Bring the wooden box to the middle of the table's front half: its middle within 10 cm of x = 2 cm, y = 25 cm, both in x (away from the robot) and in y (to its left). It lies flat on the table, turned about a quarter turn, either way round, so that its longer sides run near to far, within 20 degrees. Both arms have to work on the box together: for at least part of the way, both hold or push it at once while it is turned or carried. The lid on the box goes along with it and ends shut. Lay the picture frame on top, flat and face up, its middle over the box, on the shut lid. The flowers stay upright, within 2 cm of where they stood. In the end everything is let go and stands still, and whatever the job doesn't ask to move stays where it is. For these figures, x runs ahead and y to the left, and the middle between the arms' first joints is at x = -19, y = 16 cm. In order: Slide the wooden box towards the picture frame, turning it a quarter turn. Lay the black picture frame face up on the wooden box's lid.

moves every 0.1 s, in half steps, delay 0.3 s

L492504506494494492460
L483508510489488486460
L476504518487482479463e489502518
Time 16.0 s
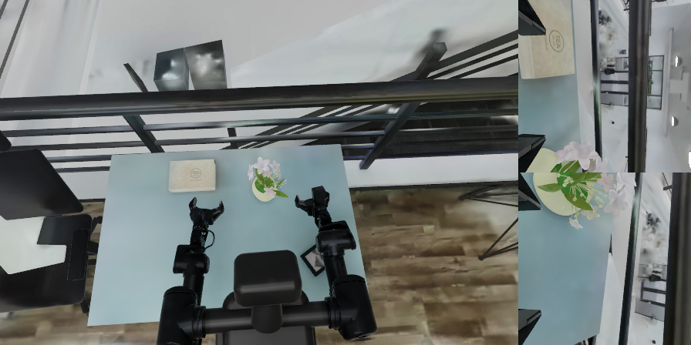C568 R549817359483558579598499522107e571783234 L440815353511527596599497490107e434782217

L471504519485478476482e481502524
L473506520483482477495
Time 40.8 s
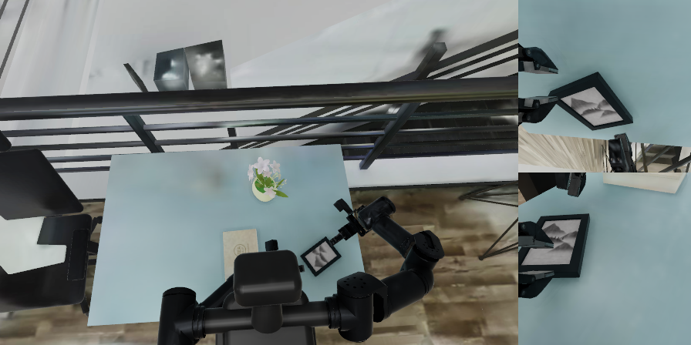C568 R578842305448578465565563543029e619742272 L541841277571570511569428513029e435784225

R514500502500498500500 L516504498
R511500502 L514504499
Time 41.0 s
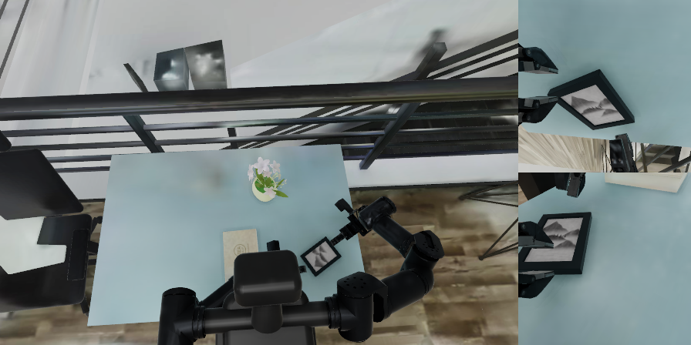C568 R579843305448578465565562543029e619742272 L542842276571570511569429512029e434784227

R507500502 L507502500e495500516
Le489500516
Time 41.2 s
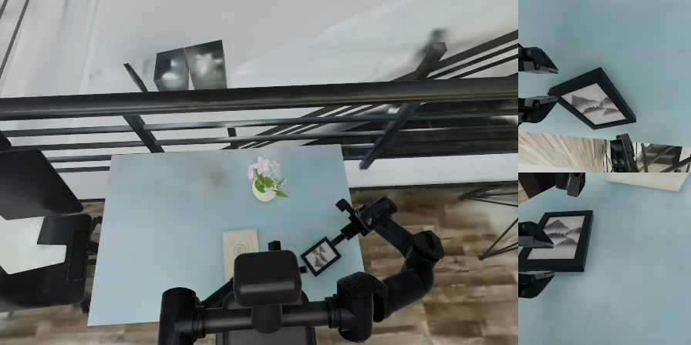C568 R580843305449578464565562544029e619742272 L543842276571570510569429512029e435784227

hold
hold
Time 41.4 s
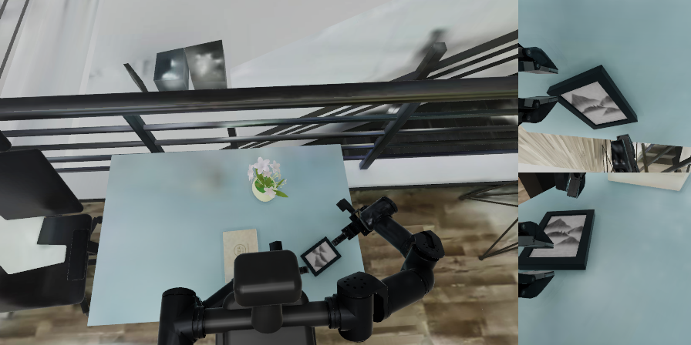C568 R581843305449578464565562544029e619742272 L545842276571570511569428512029e436784227

hold
hold
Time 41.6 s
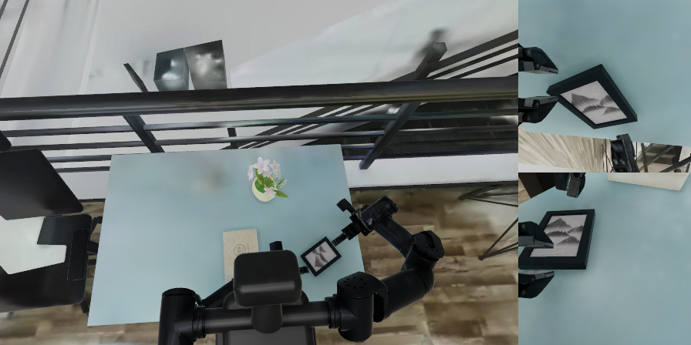C568 R581843305449578464565562544029e619742272 L545842276571570511569429512029e435784229

R493506490 L502512499
R482514479 L503524498
R483528480 L505530496
R492538489 L505530496
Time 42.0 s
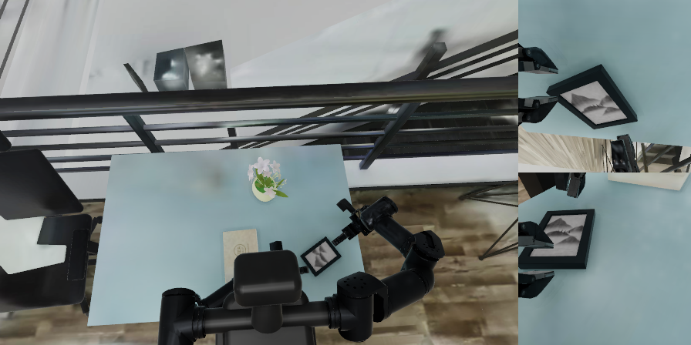C568 R581843305449579465565562544029e619742271 L545843276571570511569429512029e435784229

R486526488 L503516498e495500516
R478510484 L500504500e489500518
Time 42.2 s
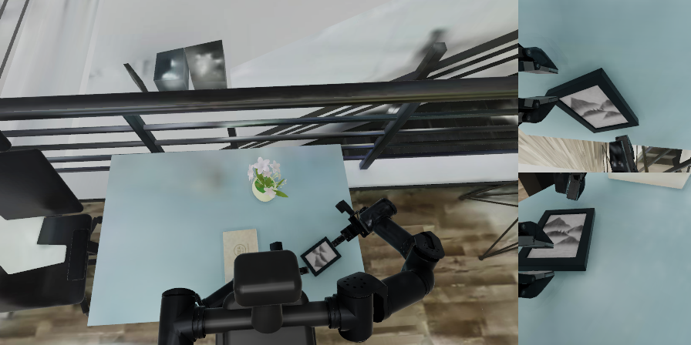C568 R580845304449579465565562544029e619742271 L545846275571570511569429512029e436784229

R469502478 L504500505
R463500473 L512500509
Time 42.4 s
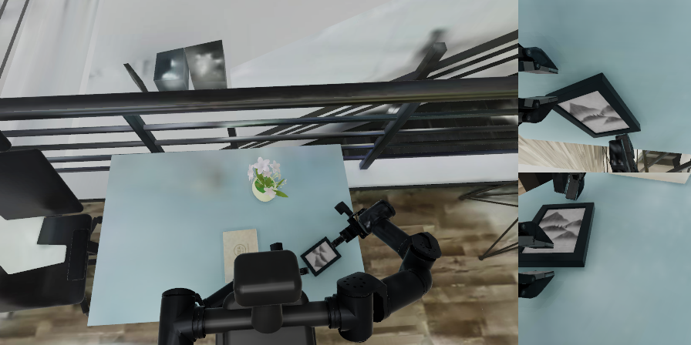C568 R579849303449579465565562544029e618744271 L546848275571570511569429513029e436784231

R469498475 L517498513
R480498483 L517498513
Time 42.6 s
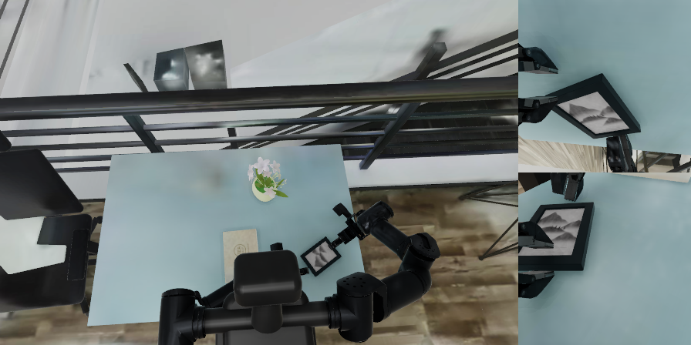C568 R577849302449579465565562544029e618745271 L546848275571570511569429512029e436785232

R485498486 L514496509
R480496483 L516492511e502500523
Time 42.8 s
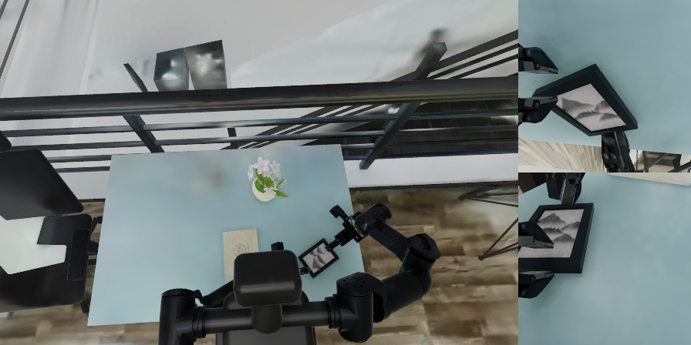C568 R574849299449579465565562544029e618745270 L547848276570570511569429512029e437785233

R478490484 L514486509e495500524
R475484483496498505500 L509482508
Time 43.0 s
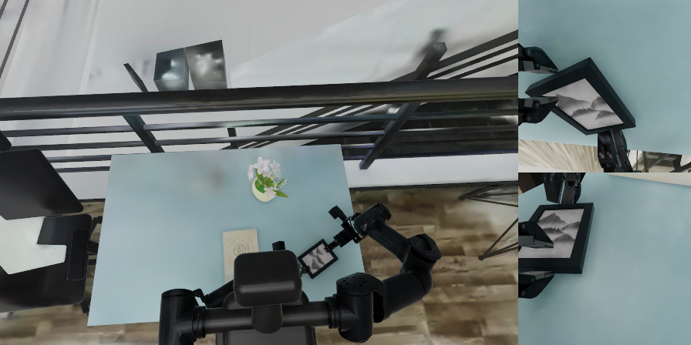C568 R574849299450580466566560545030e618744269 L548849277570571510570429512030e438785234

R469464485495498506500 L503458510
R469444488495498506500 L499434513502498493500
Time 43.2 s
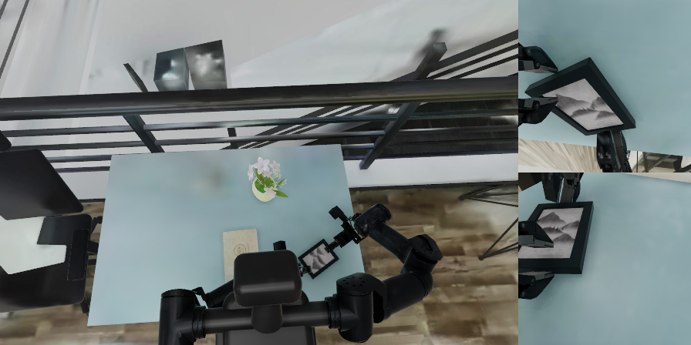C568 R574849299451581466567559545032e619744269 L549849277570571510570430512031e438785236

R454428492498498507500 L486414515502498493500
R438420491498498507500 L471406514504498495500
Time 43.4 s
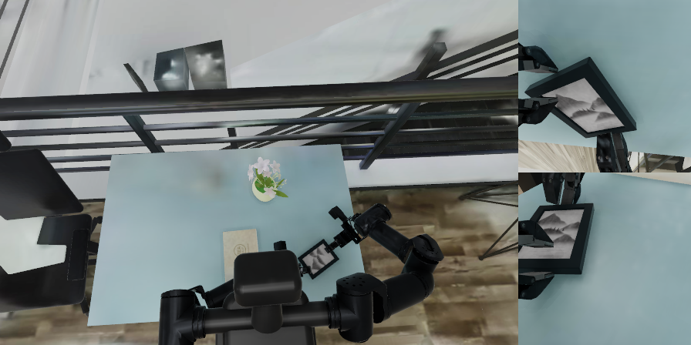C568 R573847298452581466567559545032e620743269 L548848276569572509571431512031e437785236

R451448491498498507500 L483436515504498495500
R470478490498498507500 L502468513502498493500e489498508
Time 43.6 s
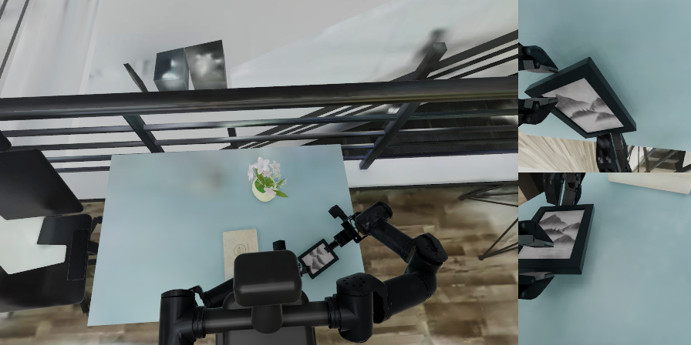C568 R571840298452580466567559545032e621740268 L546841276569572509571431512031e433784235

R479492485495498506500 L510482510502498493500e497500510
R479494485495498506500 L510484510504498495500
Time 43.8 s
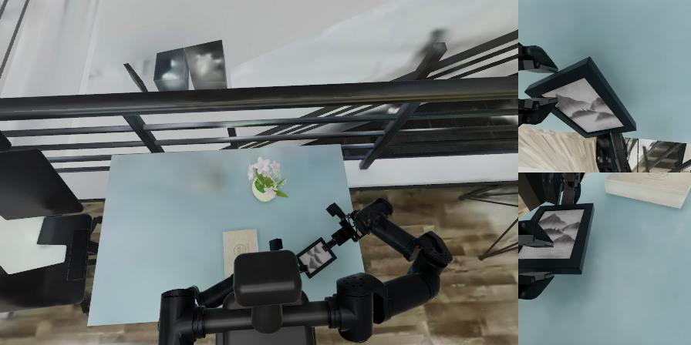C568 R568835299451581466567559545032e622738268 L543836277569572509571431512031e430784234

R478496487495498506500 L510484510
R478496487495498506500 L510484510
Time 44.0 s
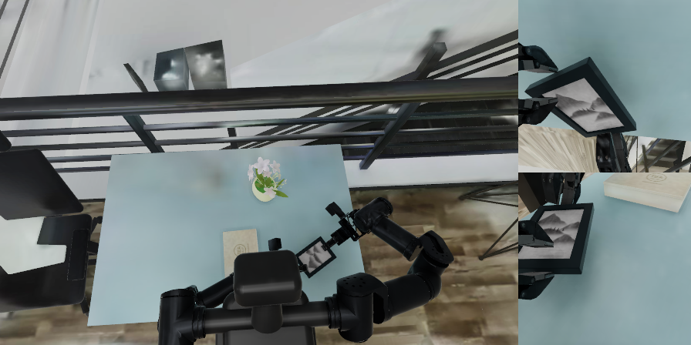C568 R568834299451581466567559546032e622738268 L542835277569572509570430512031e429784235

R479496485495498506500 L510484510
R478496484496498505500 L510484510
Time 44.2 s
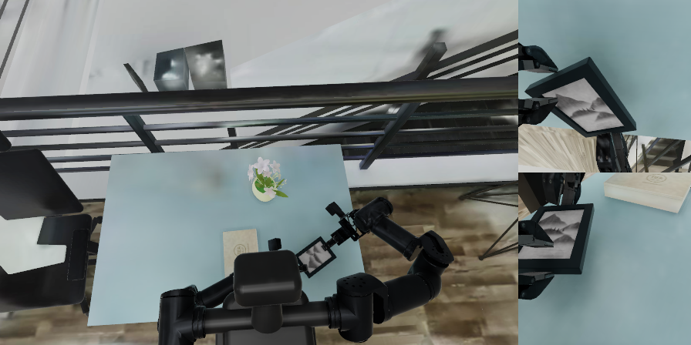C568 R568834299451581466566559545032e622738268 L542835277569571510570430512031e429783235

R478496484496500505500 L510484510
R478496484495500506500 L510484510
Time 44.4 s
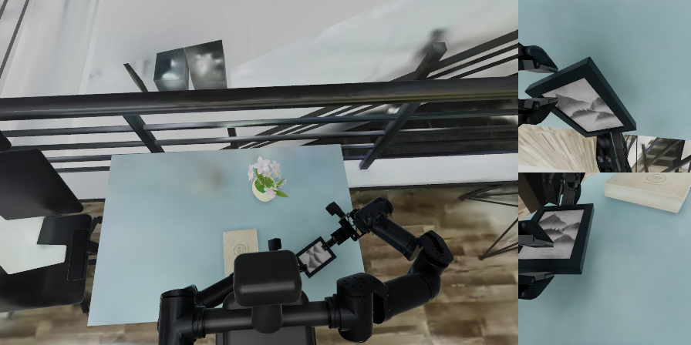C568 R568833299451580466566559545032e622738268 L542835277569571510570430512031e429783235

R479496485495498506500 L510484510
R478496487495498506500 L510484510
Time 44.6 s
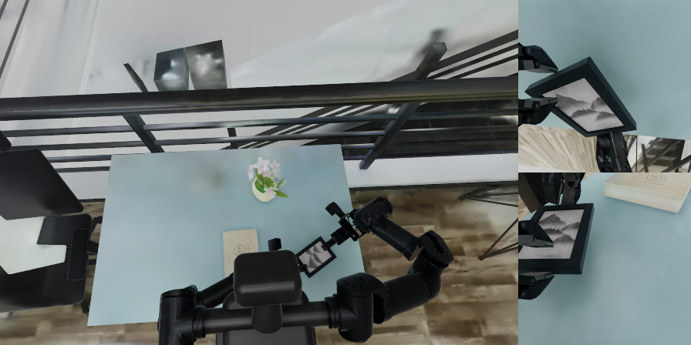C568 R568834299452581466567559546032e622738268 L542835277569571510570430512031e429783235

R478496487495498506500 L510484510
R478496487495498506500 L510486510
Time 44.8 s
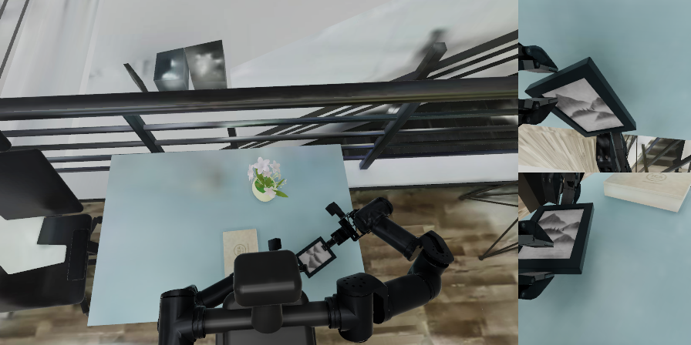C568 R568834299452581466567559545032e622738268 L542835277569571510570430512031e429783235

R478496487495498506500 L510486510
R462494486495502506500 L493482510
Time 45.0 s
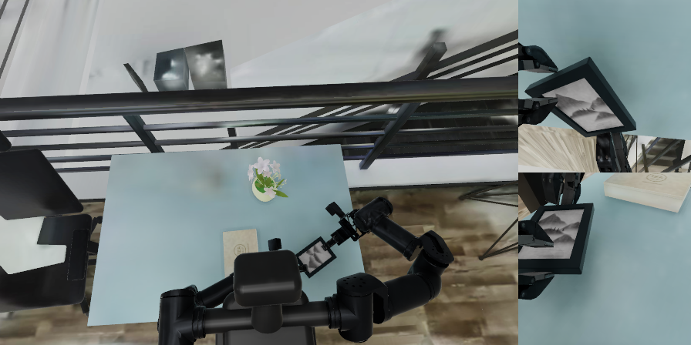C568 R568834299452581466567559545032e622738268 L542834277569571510570430512031e429783235

R448492484495504506500 L475480513
R428488483496508508500 L453478517
